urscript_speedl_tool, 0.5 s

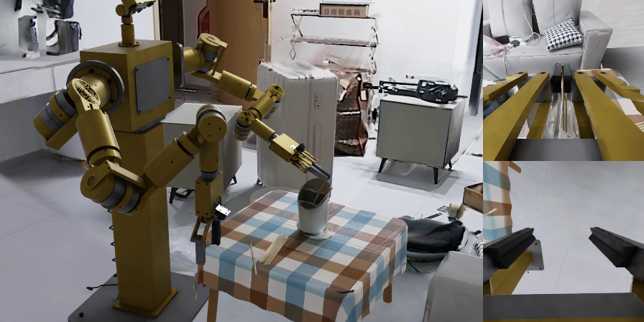R -86 724 1261, -3 100 1, -32 0 -95, 91. L 297 720 1811, 75 43 -49, -57 5 -82, 3. Camera 943, 0 34 94, 100 0 0

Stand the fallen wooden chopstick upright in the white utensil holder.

speedl(in_tool([0.000, 0.000, 0.000, 0.00, 0.00, 0.00]), a=5) # right
rq_move(0) # right
speedl(in_tool([0.003, 0.001, -0.003, 0.03, -0.03, -0.06]), a=5) # left
rq_move(137) # left
